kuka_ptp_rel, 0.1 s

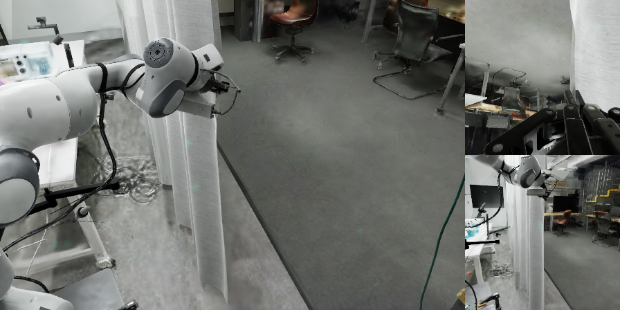R joints 48 0 -23 -108 17 158 -22, 667 309 542, 65 42 -63, -55 84 -1, 3. Camera 201 -496 1027, 42 66 -62, 84 -54 0

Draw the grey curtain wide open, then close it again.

PTP_REL {A1 0.02, A2 0.08, A3 -0.01, A4 0.08, A5 0.11, A6 0.00, A7 -0.05}
GRIP(0.4)
